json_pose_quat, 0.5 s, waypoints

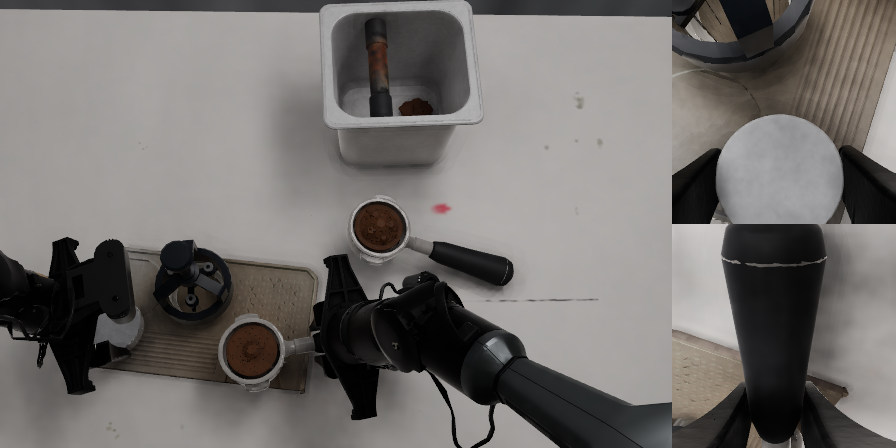R 279 -3 47, 12 37 -92, -97 -14 -18, 26. L 310 234 30, 6 -33 -94, -98 -18 0, 63. Camera 100 -9 899, 35 -1 -94, -3 -100 0
{"right": {"position": [0.279, -0.003, 0.047], "rotation": [0.183, -0.752, 0.629, 0.076], "gripper": 0.026}, "left": {"position": [0.310, 0.234, 0.030], "rotation": [0.108, 0.757, -0.631, 0.132], "gripper": 0.063}}

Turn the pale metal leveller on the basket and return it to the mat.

{"right": {"position": [0.279, -0.003, 0.048], "gripper": 0.000}, "left": {"position": [0.283, 0.217, 0.102], "rotation": [0.113, 0.731, -0.663, 0.120], "gripper": 0.021}}
